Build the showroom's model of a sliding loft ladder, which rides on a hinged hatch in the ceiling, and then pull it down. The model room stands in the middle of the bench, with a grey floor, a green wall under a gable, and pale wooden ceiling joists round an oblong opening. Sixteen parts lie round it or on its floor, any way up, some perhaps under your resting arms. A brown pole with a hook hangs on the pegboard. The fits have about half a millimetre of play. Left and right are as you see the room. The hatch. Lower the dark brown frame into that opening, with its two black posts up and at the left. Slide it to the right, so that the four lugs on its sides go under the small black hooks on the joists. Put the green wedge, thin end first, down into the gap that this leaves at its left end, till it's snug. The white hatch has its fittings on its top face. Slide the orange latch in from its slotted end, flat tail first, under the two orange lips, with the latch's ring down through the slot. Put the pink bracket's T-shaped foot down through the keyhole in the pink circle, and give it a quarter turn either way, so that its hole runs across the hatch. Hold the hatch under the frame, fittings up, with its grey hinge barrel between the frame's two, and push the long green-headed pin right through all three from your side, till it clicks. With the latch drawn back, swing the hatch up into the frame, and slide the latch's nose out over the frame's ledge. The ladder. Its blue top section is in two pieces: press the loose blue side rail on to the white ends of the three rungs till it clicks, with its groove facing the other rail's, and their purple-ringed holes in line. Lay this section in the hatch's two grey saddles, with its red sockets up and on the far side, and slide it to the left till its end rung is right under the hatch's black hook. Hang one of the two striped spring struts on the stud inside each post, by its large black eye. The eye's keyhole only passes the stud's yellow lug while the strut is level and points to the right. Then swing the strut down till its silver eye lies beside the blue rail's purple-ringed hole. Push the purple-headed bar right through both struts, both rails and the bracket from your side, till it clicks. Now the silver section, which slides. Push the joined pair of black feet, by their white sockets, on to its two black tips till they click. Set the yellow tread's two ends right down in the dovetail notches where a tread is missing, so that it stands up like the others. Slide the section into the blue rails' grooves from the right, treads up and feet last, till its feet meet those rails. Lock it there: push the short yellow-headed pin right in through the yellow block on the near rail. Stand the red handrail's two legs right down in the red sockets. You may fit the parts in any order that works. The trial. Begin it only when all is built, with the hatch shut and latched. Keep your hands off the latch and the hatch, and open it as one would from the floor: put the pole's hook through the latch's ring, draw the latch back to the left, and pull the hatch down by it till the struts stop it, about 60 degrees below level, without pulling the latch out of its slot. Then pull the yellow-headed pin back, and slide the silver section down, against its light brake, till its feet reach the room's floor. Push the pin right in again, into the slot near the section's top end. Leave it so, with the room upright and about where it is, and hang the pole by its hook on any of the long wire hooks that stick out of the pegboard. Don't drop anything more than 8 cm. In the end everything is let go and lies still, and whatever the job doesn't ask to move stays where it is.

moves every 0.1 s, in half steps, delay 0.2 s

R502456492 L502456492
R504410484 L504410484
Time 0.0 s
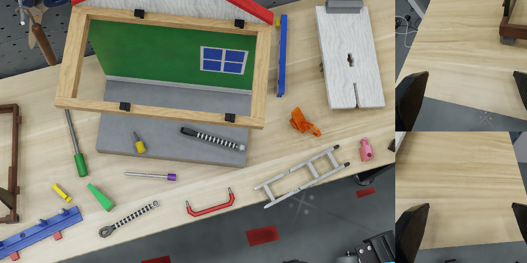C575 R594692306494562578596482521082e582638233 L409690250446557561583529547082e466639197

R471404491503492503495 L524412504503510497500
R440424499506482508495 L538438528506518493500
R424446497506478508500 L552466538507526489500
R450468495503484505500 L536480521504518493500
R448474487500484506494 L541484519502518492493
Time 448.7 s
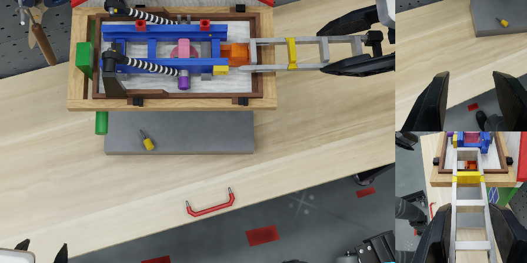C575 R531630304413550497498502600035e589604263 L454666259509561578599501488041e453613183

R505490514
R507490514
R509488515504506501490
R509488515504506501490
R505488512504506501490
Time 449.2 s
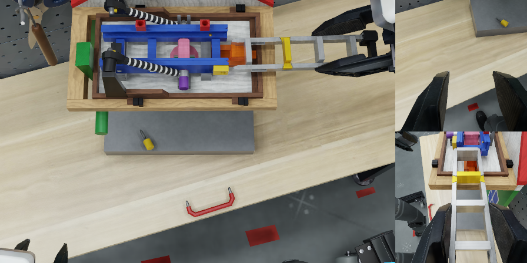C575 R530630304413549497497501600035e589605263 L454666259509561578599501488041e453613183

R504490509
R500492506
R500494502
R500496502
hold
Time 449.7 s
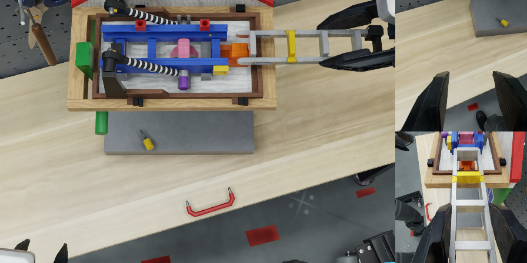C575 R531629306413550500500500600035e589604263 L454666259509561578599501488041e453613183

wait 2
R494500500
R487504501498500500490
R490506499
R494508499
R499508498
R499508498
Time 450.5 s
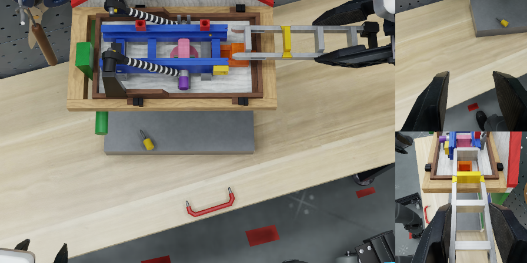C575 R530629306413549501501500600035e589604264 L454666259509561578599501488041e453613183

R500508498
R500506498
R500504498
hold
hold
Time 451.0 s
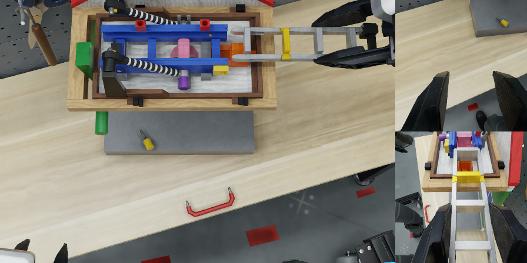C575 R530629306413550500501501600035e589605264 L454666259509561578599501488041e453613183

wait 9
R500500500
R500502500
hold
R500500500
hold
hold
hold
hold
R500502498
hold
hold
hold
hold
hold
hold
hold
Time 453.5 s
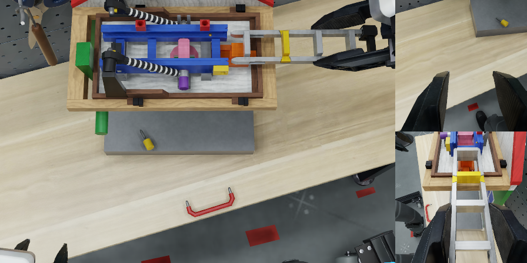C575 R530630306413550500500501600035e589605264 L454666259509561578599501488041e453613183

hold
R492498500
R487498501
R484500500
R482500499
R486500498
R492500500
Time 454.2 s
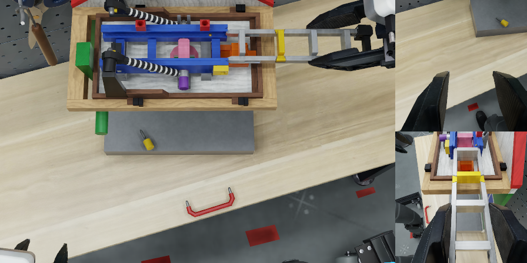C575 R528630306413550500500501600035e588605264 L454666259509561578599501488041e453613183

R496500501
hold
hold
hold
hold
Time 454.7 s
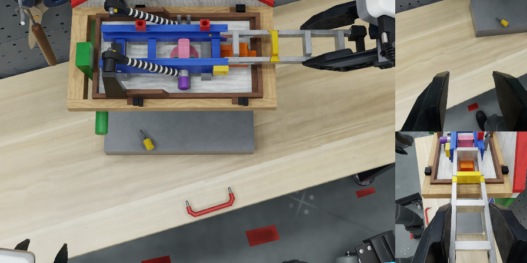C575 R527630306413550500500501600035e588605265 L454666259509561578599501488041e453613183

hold
hold
hold
R494500499500498502490
R486498498
R488498499
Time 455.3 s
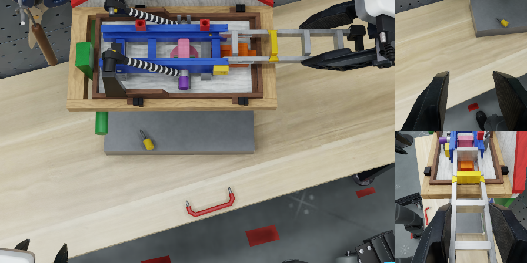C575 R526630306413550500500501600035e588605265 L454666259509561578599501488041e453613183

R490498499
R486498498
R486498497
R484498496
R484498498
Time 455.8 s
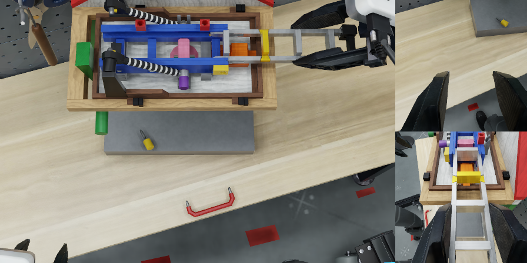C575 R524630306413549499500501600035e586606266 L454666259509561578599501488041e453613183

R484500498
R488500497
R495498497
R497498497
R497498497
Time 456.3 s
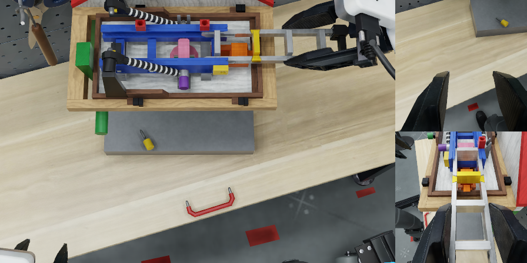C575 R522630306413549499500501600035e586606267 L454666259509561578599501488041e453613183

R497498497
R497498497
hold
hold
hold
hold
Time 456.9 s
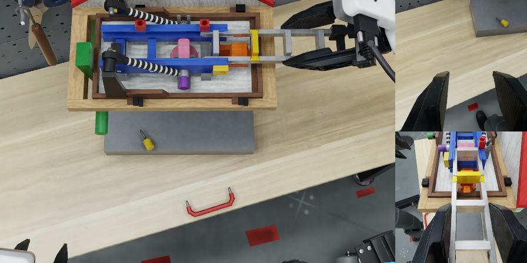C575 R522629306413550500500501600035e585606267 L454666259509561578599501488041e453613183

R492500500
R484498498
R480498499
R478500498
R485500500
R488500499
R485500500
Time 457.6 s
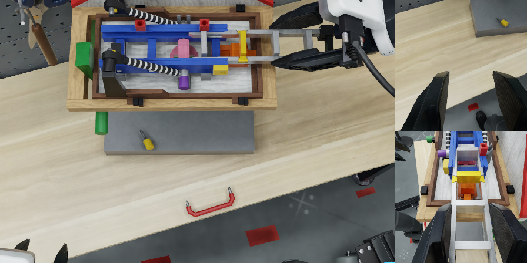C575 R518629306413549500500501600035e584607268 L454666259509561578599501488041e453613183

R485500500
R485500500
R485500500
R485500500
R492500500
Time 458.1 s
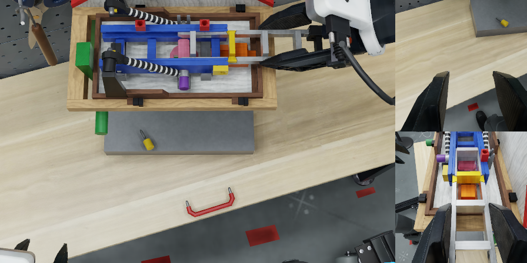C575 R515629306413549499500501600035e583607269 L454666259509561578599501488041e453613183

hold
hold
hold
R490498499
R486498498
R484500498
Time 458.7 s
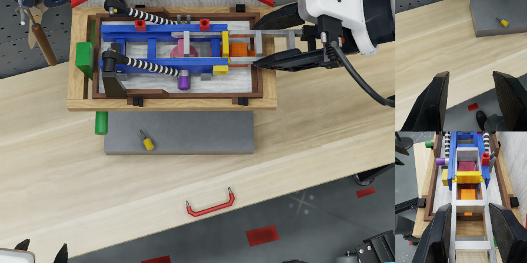C575 R514629306413550499500501600035e581607270 L454666259509561578599501488041e453613183

R484500500
R484498500
R484498500
R489500501
R494500500
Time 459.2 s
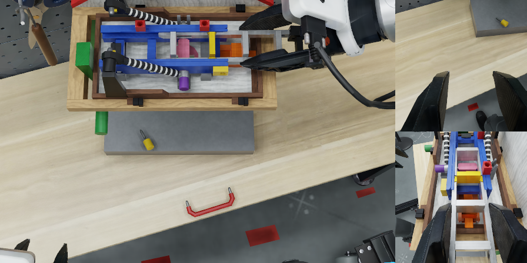C575 R510629306413550500500501600035e580608271 L454666259509561578599501488041e453613183

hold
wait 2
R500500500500500502518
R500500500500500502518
R500500500500500502515
R503502503
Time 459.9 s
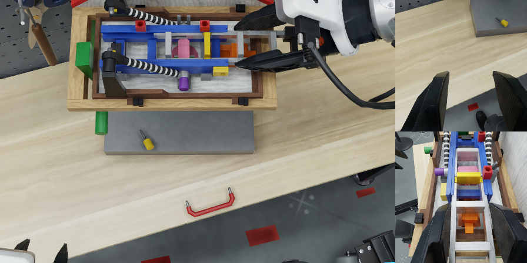C575 R509629306413549499499500600043e579608272 L454666259509561578599501488041e453613183

R503502503
hold
hold
hold
hold
